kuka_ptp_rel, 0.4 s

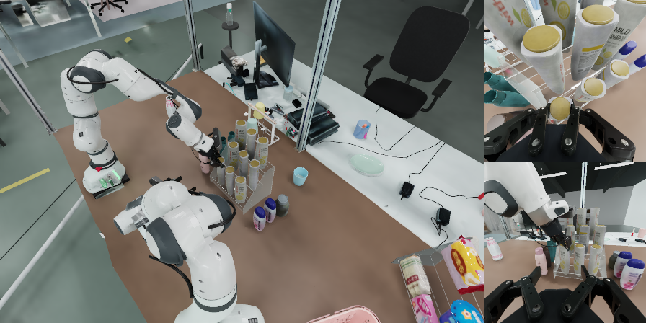R joints 54 21 37 -127 -99 99 142, 237 46 240, 95 21 -23, 21 -98 0, 88. L joints -22 11 -19 -132 55 169 -60, 449 86 191, 45 -27 -85, -52 -86 0, 41. Camera -54 -692 1262, 42 51 -76, 78 -63 0

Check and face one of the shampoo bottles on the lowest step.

L: PTP_REL {A1 0.87, A2 -2.04, A3 -1.50, A4 -0.69, A5 -5.71, A6 -0.85, A7 4.98}
L: GRIP(1.2)
